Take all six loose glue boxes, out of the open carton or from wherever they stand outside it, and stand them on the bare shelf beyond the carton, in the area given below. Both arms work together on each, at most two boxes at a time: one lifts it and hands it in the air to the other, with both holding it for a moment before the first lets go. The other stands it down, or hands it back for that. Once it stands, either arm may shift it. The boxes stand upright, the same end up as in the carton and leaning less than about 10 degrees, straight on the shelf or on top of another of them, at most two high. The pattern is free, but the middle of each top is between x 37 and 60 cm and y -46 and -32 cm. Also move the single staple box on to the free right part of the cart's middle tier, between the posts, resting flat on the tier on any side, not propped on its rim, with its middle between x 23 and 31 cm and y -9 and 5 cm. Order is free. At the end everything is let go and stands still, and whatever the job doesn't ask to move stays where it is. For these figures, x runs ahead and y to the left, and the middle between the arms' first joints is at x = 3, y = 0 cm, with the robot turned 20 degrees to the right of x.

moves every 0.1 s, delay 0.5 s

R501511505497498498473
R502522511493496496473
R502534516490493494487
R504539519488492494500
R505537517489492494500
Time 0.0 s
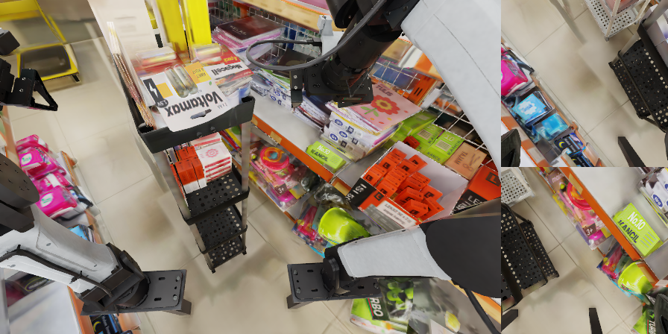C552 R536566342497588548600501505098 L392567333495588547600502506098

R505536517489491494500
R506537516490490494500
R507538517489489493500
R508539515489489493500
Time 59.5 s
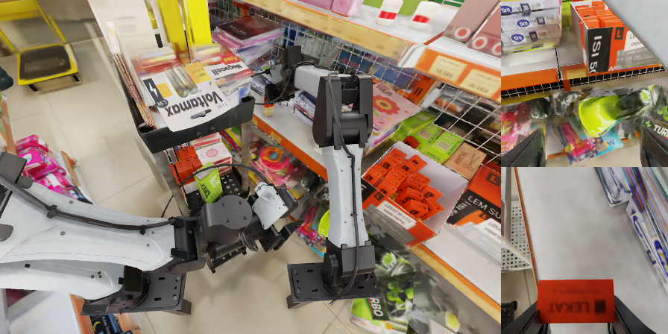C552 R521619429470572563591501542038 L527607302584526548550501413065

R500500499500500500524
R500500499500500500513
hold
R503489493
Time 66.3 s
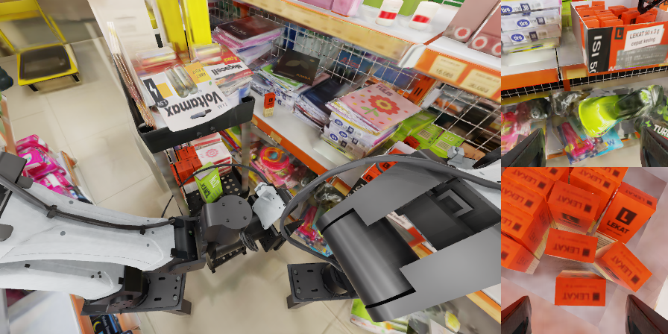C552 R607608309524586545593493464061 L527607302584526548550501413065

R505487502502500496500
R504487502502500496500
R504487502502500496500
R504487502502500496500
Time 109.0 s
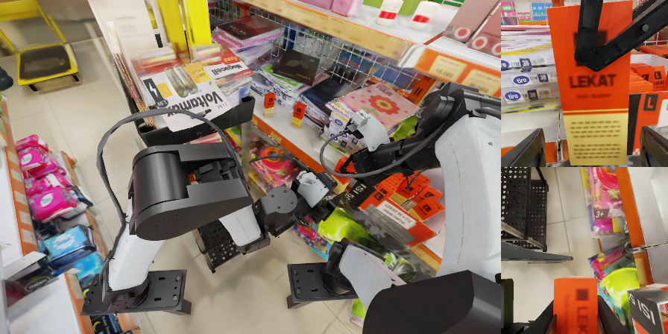C552 R557595322471585545585501552020 L556608321583494555555500417065

R491499498502496503500 L503496506
R491499498502497503500 L503496506
R491499498502497503500 L503496506
R491499498502497503500 L503496506
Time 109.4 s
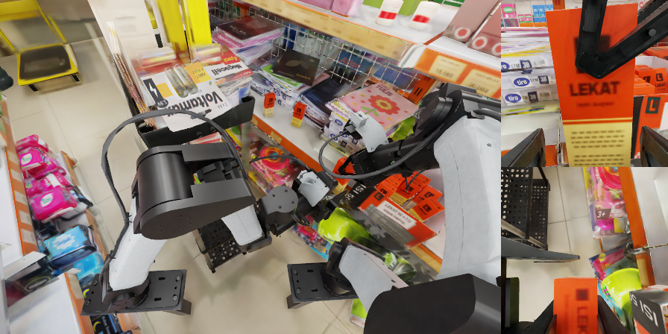C552 R557595322471584545585501553020 L557608322583493555555500417065

R492498498502497503500 L501498505
R492498498502497503500 L500500504
R493498499502497502500
R494499498502497502500
R494499498502498502500
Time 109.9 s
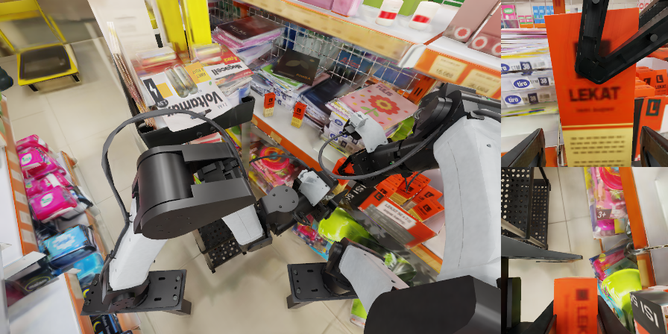C552 R557595322471584545585501553020 L557607322583492555555500417065

R494499498502498502500
R495499499501498502500
R495499499501498502500
R495499499501498502500
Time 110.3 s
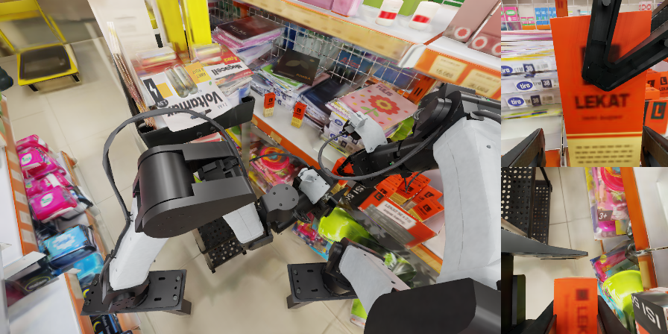C552 R556595322470584545584501554020 L557607323583492556556500417065

R495498499502498502500
R495498499501498502500
R495499499501498502500
R495499499501498502500
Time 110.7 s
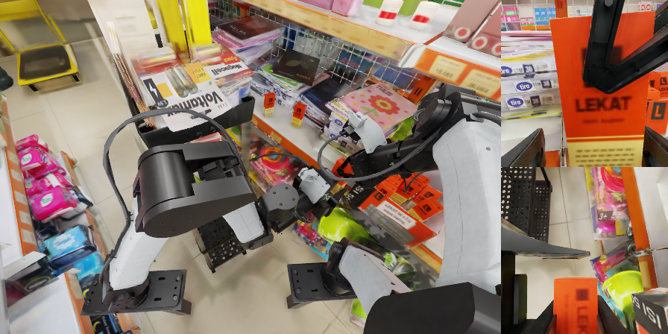C552 R556595322470584545584501554020 L557607323583492555556500417065

R495499499501498502500
R495499500501498502500
R495499499501498502500
R496499499501498502500
R496499499
R496499500
R497499500
R497499499
R499499499501500500500 L501500498500500500495
R502500500500501499500 L502500496500500500495
R502500500 L502500496500500500490
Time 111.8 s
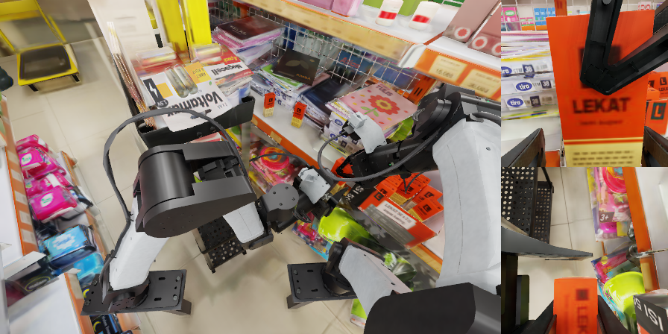C552 R555595322469584545584501554020 L557607323583492555556501417065

L502500496500500500490
L502500497500500500490
L501501497500500500490
L500501498500499500490
L500501499500499500490
L499501500500499500490
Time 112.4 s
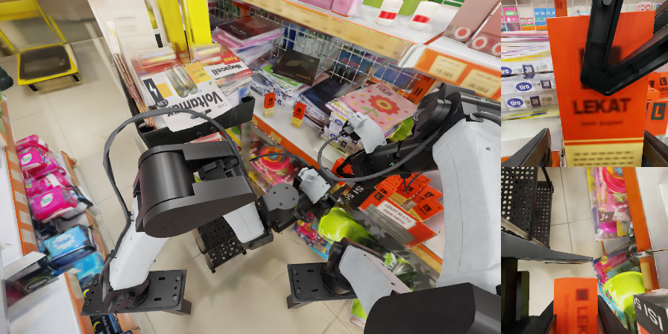C552 R555595322469584545584501554020 L557607323583491555556501417054

L499501500500499500490
L499501501500498500495
R501500499500500500522 L499501500500499500495
R500500499500500500522 L499501501500499500495
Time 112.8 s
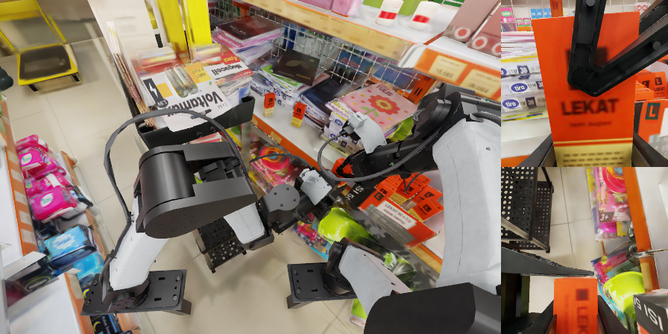C552 R555595322469584545584501554020 L558607322584491554554501416040

R500499498505499503512 L498500500500498500505
R500498497510498507500 L498499500
R499497496514497509500 L498499500
R495496497516494511500 L499499500
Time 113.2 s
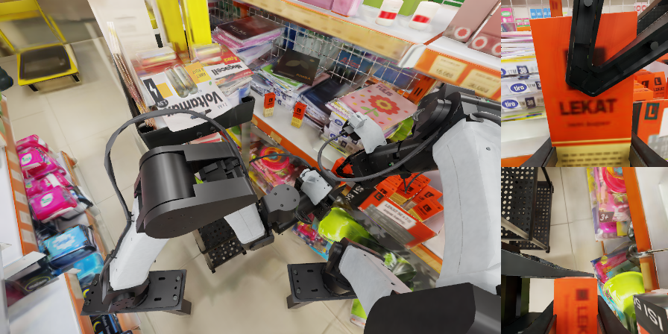C552 R555595322469584545584501554025 L558607322584491554554501416038

R492495499513493509500 L499499500
R491495502510493506500 L498499501
R491495502507494504500 L499499500
R493497501504496503500
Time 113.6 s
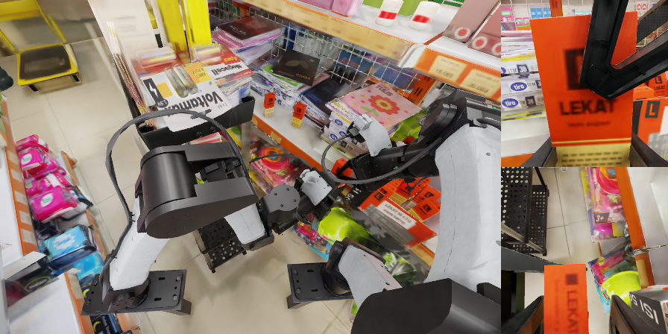C552 R558595321470581550586501551041 L558607322584492554554501416038

R494498501503497503500
R495499500503498503500
R495499500502498503500
R495499500502498503500 L499499501
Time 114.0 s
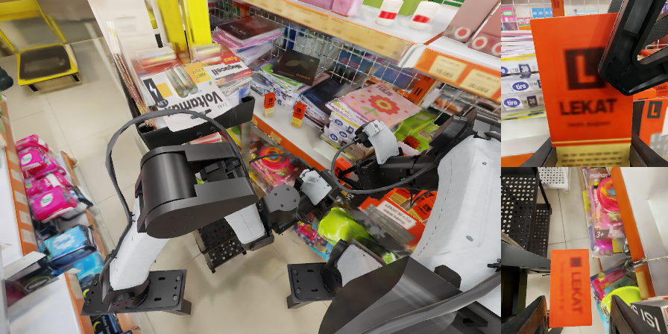C552 R558594320464574557584500554041 L558607323583492555555501416038

R495499500502498503500
R495499500502499503500
R495499500502499503500
R495499500502499503500
